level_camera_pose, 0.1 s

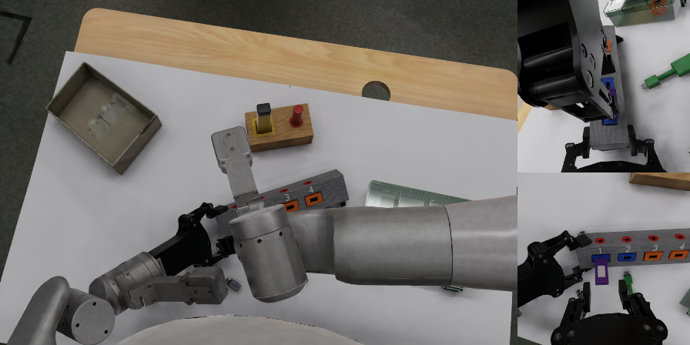R -15 835 123, -10 97 22, 95 3 32, 35. L -57 902 144, 68 50 53, 28 50 -82, 44. Camera 944, 0 97 25, 100 0 0
R496709281490597522595503532035 L486725286568550553528550418044

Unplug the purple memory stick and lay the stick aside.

R495709283493598519595501531036 L486725286568550553528550418000
